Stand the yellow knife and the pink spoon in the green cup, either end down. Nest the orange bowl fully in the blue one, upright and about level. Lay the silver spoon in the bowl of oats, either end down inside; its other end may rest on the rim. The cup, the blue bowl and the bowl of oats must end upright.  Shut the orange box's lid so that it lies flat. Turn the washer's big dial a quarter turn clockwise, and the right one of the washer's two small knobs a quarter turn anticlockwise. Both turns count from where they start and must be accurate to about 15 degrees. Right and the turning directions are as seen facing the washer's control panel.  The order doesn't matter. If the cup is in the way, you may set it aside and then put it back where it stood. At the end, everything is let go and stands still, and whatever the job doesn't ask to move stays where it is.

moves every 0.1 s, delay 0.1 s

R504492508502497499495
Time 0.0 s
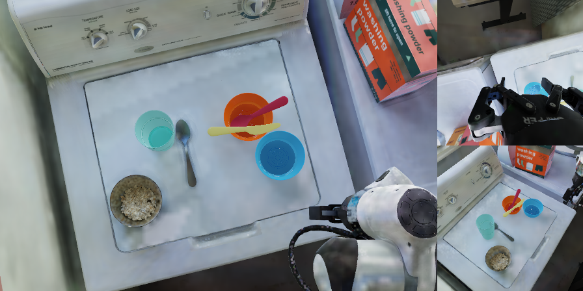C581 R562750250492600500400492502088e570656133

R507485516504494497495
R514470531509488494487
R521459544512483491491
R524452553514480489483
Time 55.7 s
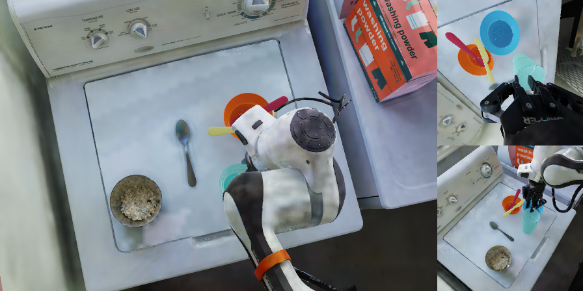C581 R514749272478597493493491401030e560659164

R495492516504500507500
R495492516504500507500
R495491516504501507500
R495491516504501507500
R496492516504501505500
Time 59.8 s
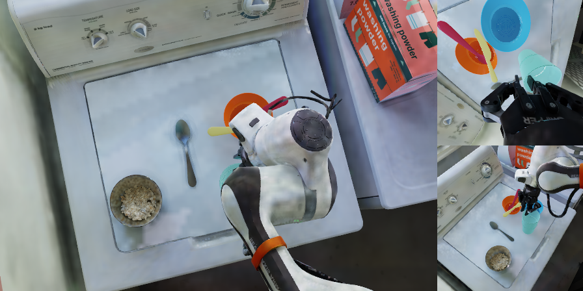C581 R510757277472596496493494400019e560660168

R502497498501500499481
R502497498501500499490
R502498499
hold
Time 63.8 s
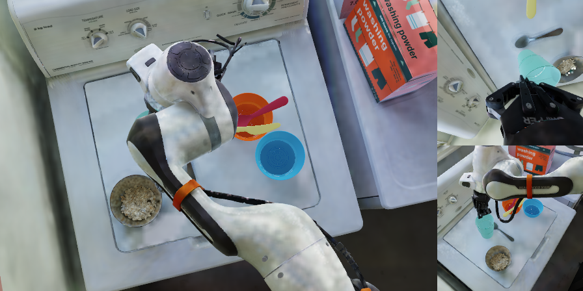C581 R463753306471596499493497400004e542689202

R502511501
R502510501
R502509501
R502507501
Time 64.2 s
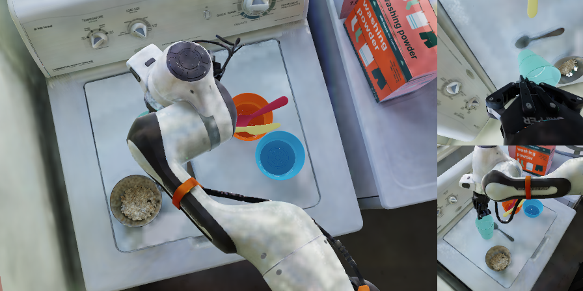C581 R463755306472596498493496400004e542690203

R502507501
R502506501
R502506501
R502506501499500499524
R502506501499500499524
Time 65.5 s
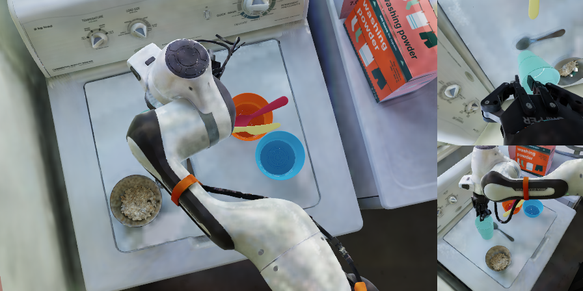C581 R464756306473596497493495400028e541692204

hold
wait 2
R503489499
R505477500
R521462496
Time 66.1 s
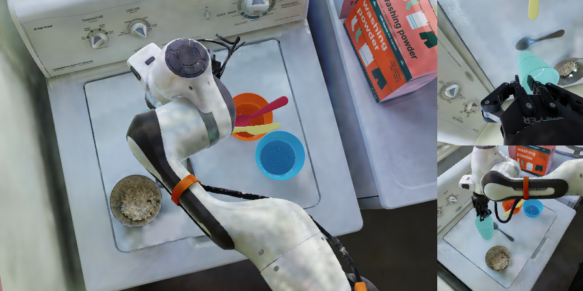C581 R464755306473596497493495400028e542691204

R536451491
R548460486500499497509
R555472481500499494509
R555487476500498492508
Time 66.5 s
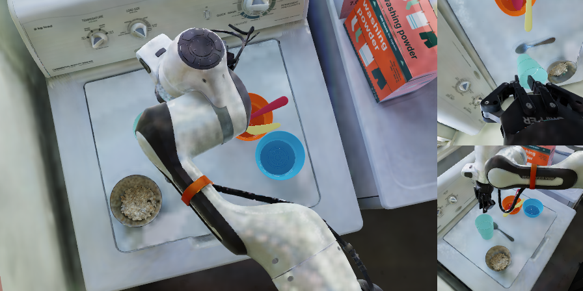C581 R474743306475597498494496400037e544687201

R540498478500498493500
R537512477500496489500
R537522478501495485500
R535526479501495484500
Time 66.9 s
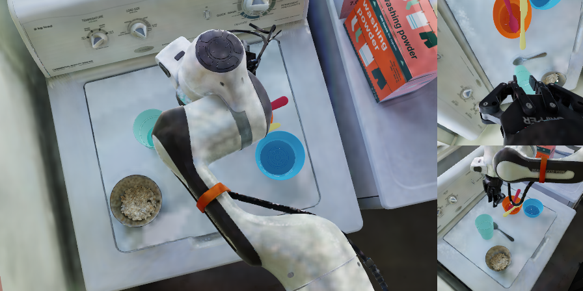C581 R486744303485599498496497400037e547681197

R531533481502495482505
R526535483503495482505
R520534486503495483500
R513530489503496487500
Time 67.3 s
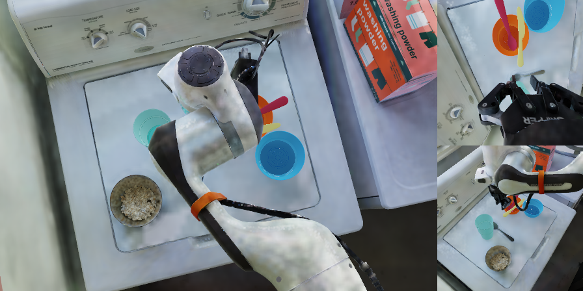C581 R494754300504600498502498400042e546680196

R508525493503498491500
R505521496503499494500
R503519499504500496500
R502517500504500498500
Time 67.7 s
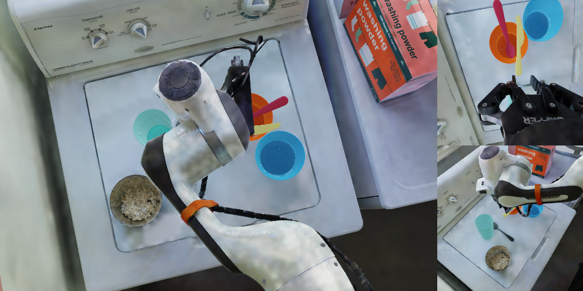C581 R496760298513599498506498400042e545680195

R500516500503501498500
R500513499503501499500
R499512499503501500500
R498512500503501501500
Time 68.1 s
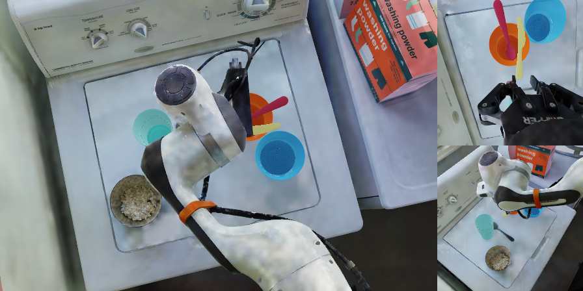C581 R497763298516599499506498400042e544681196

R499513500503501501500
R499511500503502501500
R498508499503502501500
R497506499503502501500
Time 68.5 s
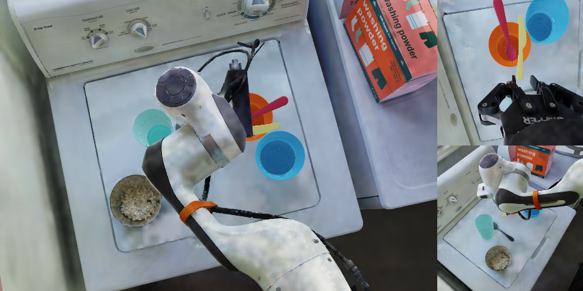C581 R497765298516599499506498400042e544681196

R497504499503501502500
R497504499503501502500
R497504499502501501500
R499503497
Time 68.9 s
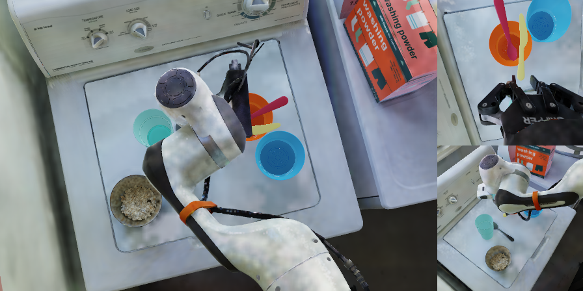C581 R497766299516599500506499400042e544681196

R500501497
R500499497
R501497497
R501496498
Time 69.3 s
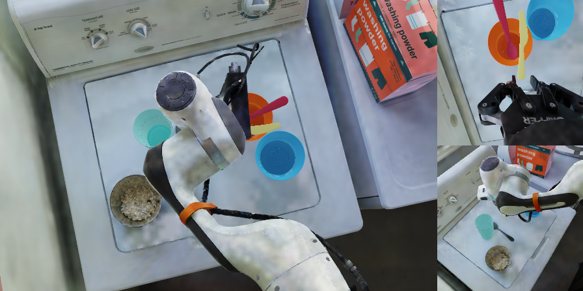C581 R496767298515599501505500400042e544680195

R501497499
hold
hold
hold
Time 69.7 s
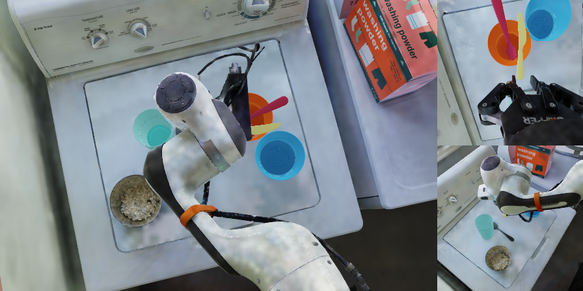C581 R497766298516599501505500400042e544680195

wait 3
R500506501
R500510501
R501516502
R501519503
R500519504
R500517504
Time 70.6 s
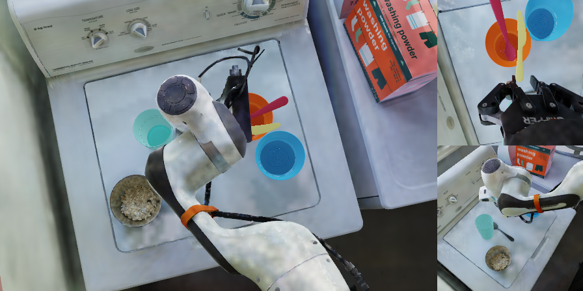C581 R497770297516599501506500400042e544680195

R499514504
R500513504
R500512504
R500510504
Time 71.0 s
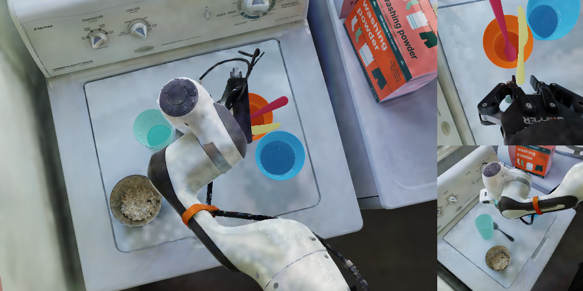C581 R498773297516599500506500400042e544680196

R499509504
R499508504
R499507504
R499505505
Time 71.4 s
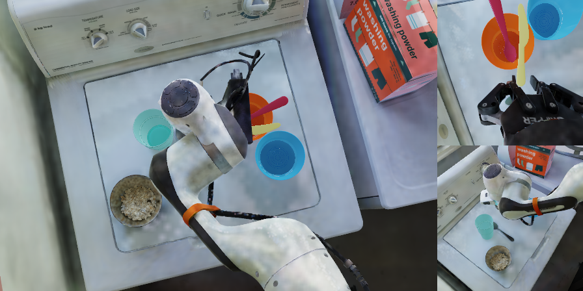C581 R498775297516599500506500400042e544681196

R499504505
R498504505
R498504505
R498504504
R498504504501500501460
R499503503500500501460
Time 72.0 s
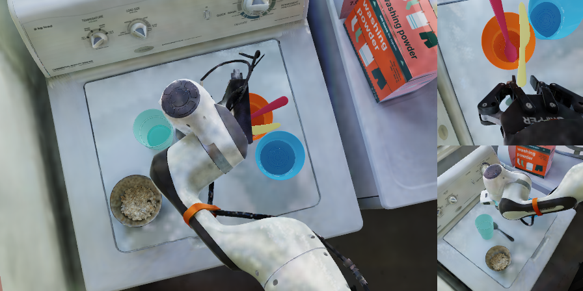C581 R498776298516599501506500400040e544681196

R499501502500500500460
R500500501500500500470
R499499501500500500478
R499499501500500500478
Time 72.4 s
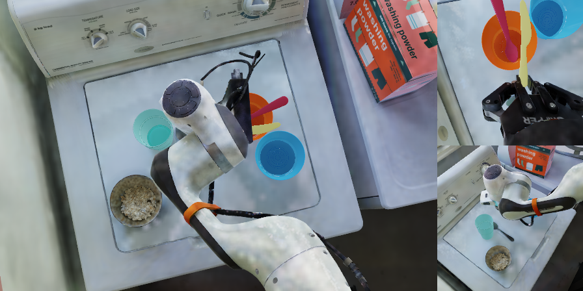C581 R498776299515599501505500400022e544681196

R499499501500500500478
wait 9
R499488499
R497477499
R490457498500502505490
R483441497500503510490
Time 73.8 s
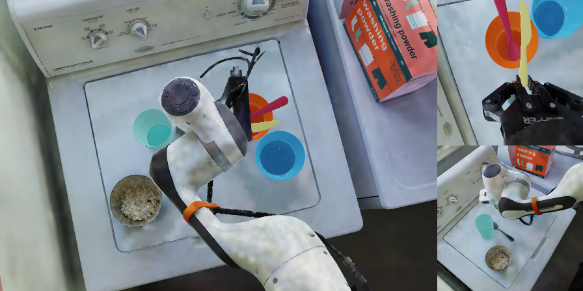C581 R497772300515599503505502400022e545681196

R474431494500506517490
R469427491500507522490
R467429490500508525490
R467432490500508526490
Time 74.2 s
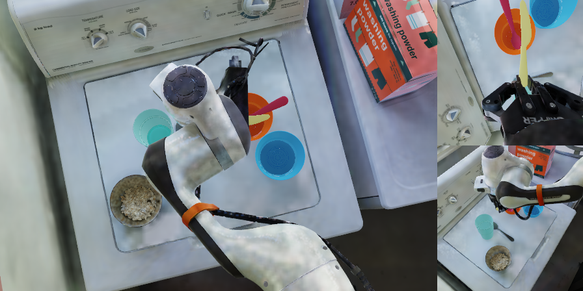C581 R487753302497600506498506400022e546677193

R465436492500509527490
R463438495501509528490
R460442497502509528490
R458444498502509528490
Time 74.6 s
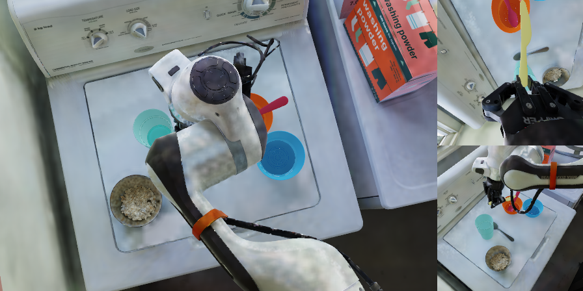C581 R476734301472596509489506401022e549673189

R454449497502509527490
R451454497502509527490
R451465497502509525490
R454476497501508523490
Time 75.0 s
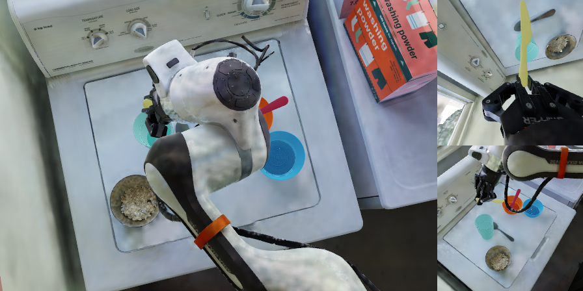C581 R461719303449585515479505402022e550672187

R461486496501508519490
R475493495500506513490
R479496496500505511490
R481497497500504510490
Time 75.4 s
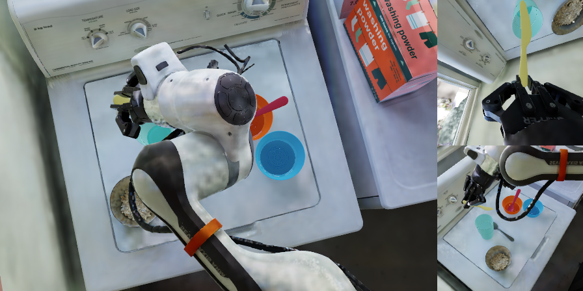C581 R450715303438576519474503404022e549671187

R482497498500504510490
R483498498500504509490
R485500498500503508490
R488500498500503507490
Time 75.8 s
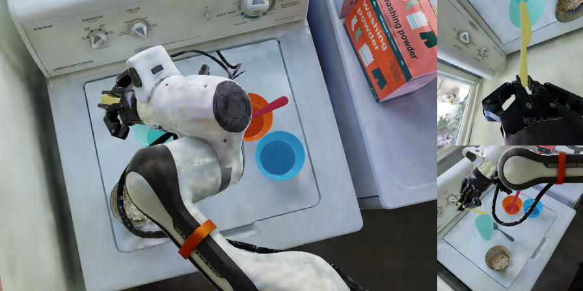C581 R445714303433571521471501404022e549672187

R492500498500502505490
R493500498500502505490
R493500498500502505490
R491500498500502506490
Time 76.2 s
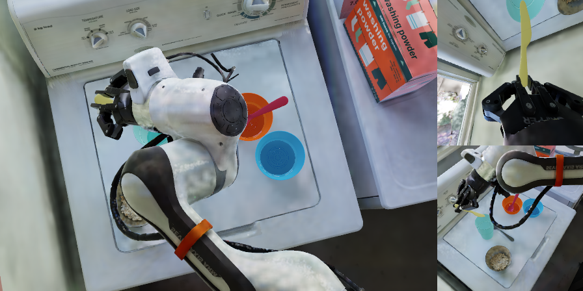C581 R442714303431569522470500405022e548672187

R492500498501502505490
R494501498501502504490
R497501498501501503490
R499501498
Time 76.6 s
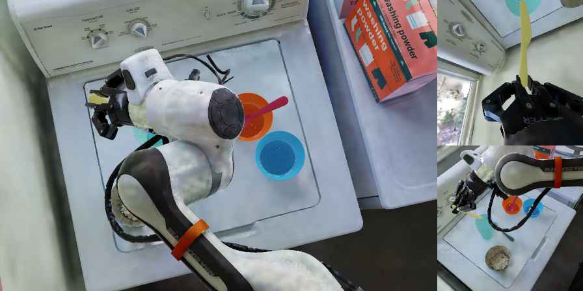C581 R440713303429567523469500405022e548672187

R501501498
R501501498
R501501498
R502502498
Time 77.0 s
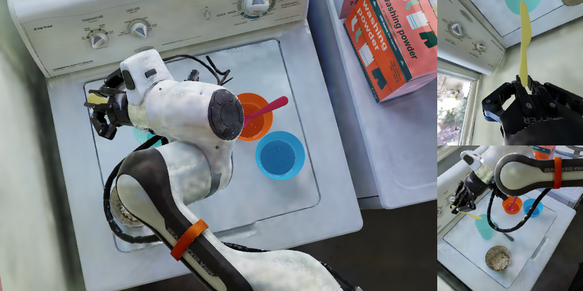C581 R439713303429566524468499405022e548672187

R502501497
R503500497
R503498497
R503497497
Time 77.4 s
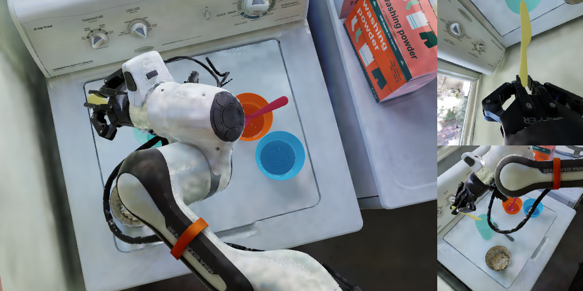C581 R439714303428565524468500405022e548672187

R503498498
R502499498
hold
hold
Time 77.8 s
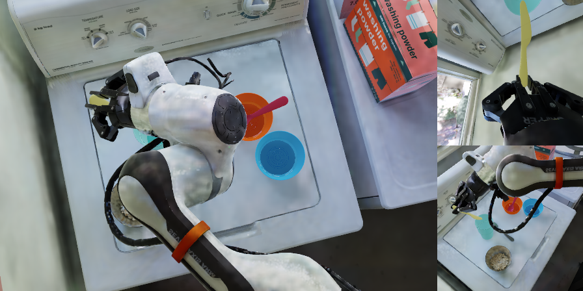C581 R440714303428565524468500405022e548671186

hold
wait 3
R501507500500500502490
R504515500500500503490
R509529499501500506490
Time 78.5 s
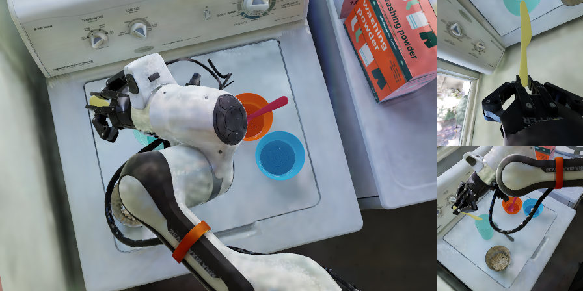C581 R440715302427564524469499405022e549671186

R514539497502501507490
R515537496502501506490
R517539494503501506490
R517536493503501507490
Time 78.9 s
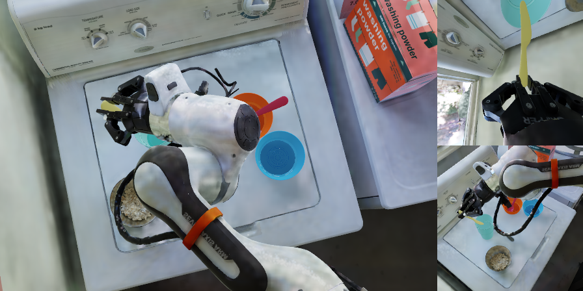C581 R444726302422558524469498405022e551671186

R516532493503501506490
R515529493503500505490
R513524495503500505490
R509518496503500505490
